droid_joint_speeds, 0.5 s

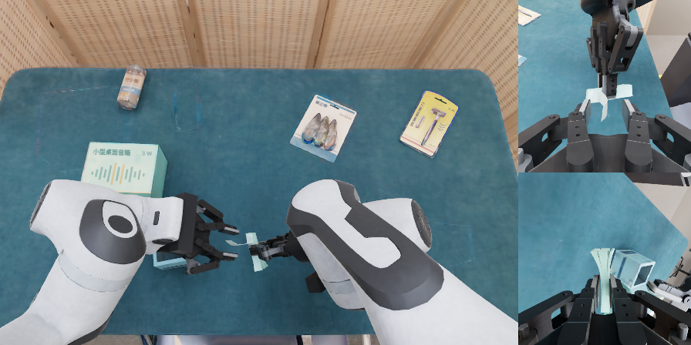R joints -18 -2 40 -152 76 137 65, 366 7 132, -4 68 -73, -45 64 62, 11. L joints -30 -12 22 -158 -66 133 87, 365 68 167, 2 -73 -68, -100 -5 2, 38. Camera 243 8 859, 37 2 -93, 8 -100 1

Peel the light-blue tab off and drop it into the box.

[0.00, 0.00, 0.00, 0.00, 0.00, 0.00, 0.00, 1.00, -0.01, 0.03, -0.01, 0.01, -0.04, 0.01, 0.02, 0.56]
